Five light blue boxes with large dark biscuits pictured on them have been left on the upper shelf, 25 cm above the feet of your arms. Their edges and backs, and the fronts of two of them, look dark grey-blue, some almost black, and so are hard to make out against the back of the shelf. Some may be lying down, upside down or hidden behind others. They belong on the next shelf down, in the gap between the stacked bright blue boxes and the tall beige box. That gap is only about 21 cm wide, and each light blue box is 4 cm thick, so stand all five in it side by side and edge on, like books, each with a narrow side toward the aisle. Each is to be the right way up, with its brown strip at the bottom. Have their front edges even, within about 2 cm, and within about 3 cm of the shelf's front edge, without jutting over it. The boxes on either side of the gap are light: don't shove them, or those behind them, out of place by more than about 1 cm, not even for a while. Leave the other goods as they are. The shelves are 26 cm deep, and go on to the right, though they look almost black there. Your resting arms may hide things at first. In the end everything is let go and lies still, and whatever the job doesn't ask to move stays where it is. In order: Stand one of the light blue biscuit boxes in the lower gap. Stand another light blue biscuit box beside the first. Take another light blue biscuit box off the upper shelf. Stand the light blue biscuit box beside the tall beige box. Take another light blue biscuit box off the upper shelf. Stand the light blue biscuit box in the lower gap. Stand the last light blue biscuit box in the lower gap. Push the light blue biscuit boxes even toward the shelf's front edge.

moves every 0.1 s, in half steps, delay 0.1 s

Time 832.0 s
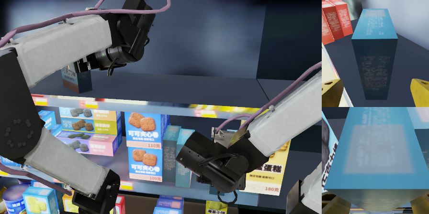C522 R541600393517550585598499481061 L454532418434526570573500568072

R503504497
R503504497
R506496479502504499500
R511492463504510499500
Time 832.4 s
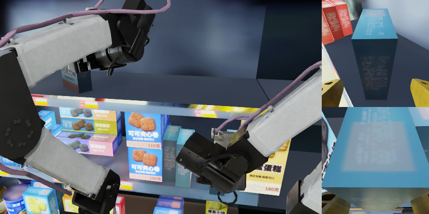C522 R541601393517551584598498481062 L454532418434526570573500568072

R510488464504510499500
R499484473508508501500
R492482481508504504500
R485486481508500504500
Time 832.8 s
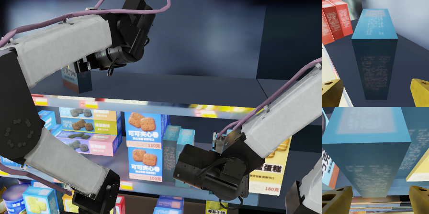C522 R541601387518551584598499479062 L454532418434526570573500568072

R485484484508500504500
R491490492506500501460
R497496497504500499460
R503500500504500499470
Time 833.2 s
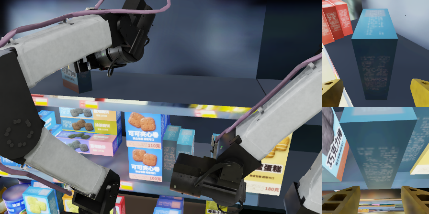C522 R539602385516551584598501480034 L454532418434526570573500568072

R504506499503498497491
R507508499503498497495
R507506499
hold
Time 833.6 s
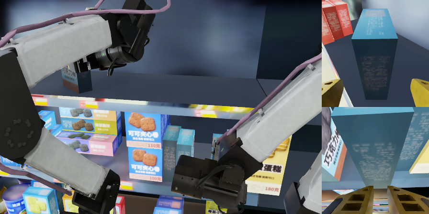C522 R539603385516551584598502480015 L454532418434526570573500568072

hold
hold
hold
hold
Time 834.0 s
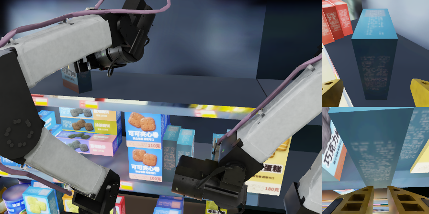C522 R539603385516551584598502480015 L454532418434526570573500568072

hold
hold
hold
hold
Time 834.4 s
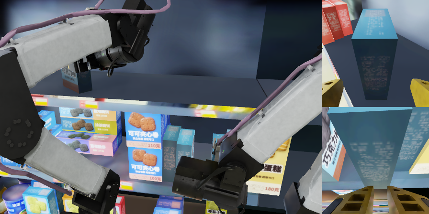C522 R540603385516550585598501480015 L454532418434526570573500568072

hold
hold
hold
R490500510497496500500 L501500514503508500500
R481500521497492500500 L500498528506514498500
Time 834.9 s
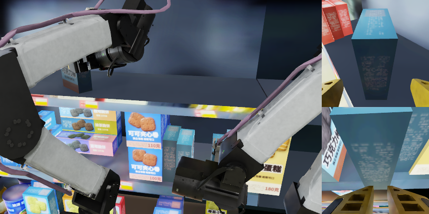C522 R540603385516550585598500481015 L454532418434526570573500568072

R486500524497494503500 L489502534506512498500
R489500522496496508500 L483496537507510497500
R487496528496494511500 L486498534507508499500
R480494536497492513500 L491498530506508501500
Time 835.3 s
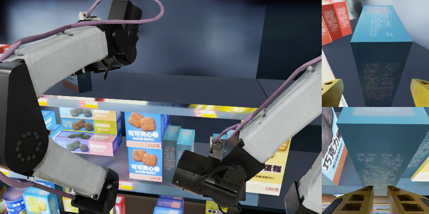C522 R540603388516549586599497483015 L450535420435526571573499568072

R484494541497492513500 L494500525503506500500
R485496543499494511500 L489500519502502499500
R489498534499494511500 L494498515502502499460
R489498527499496511500 L499498511503504500460
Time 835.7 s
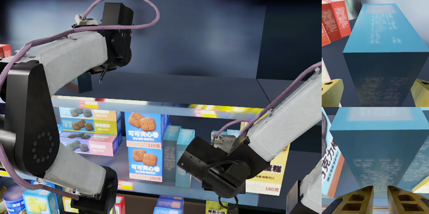C522 R541603393516550585599498483015 L447536423434526571573500568063

R489500522499496511500 L505496509504504499472
R492500519499500511500 L506496508504504499490
R496492495499504508500 L506498508502504499491
R499486473501508507500 L505496506502504499491
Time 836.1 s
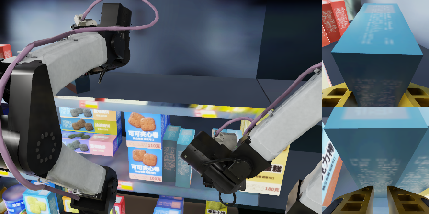C522 R542603396516550585598497483015 L447536423434526571573500568035

R505474462498506504500 L505486506500502500491
R508456462498504504500 L504474505497502500490
R533446461497504500500 L514466492500504497490
R549448453495504494500 L524460478505508496490
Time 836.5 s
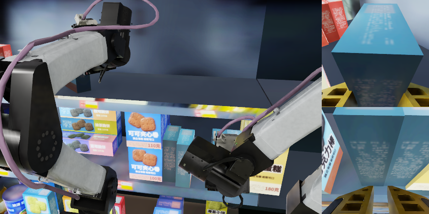C522 R543600390516551584599496484015 L447535424435527571574501567035

R547464462494506492500 L520470477506506495490
R545454469491504492518 L526474469503508495490
R543436473488504494518 L531474465502510496490
R534426475489500499511 L535476464502512496490
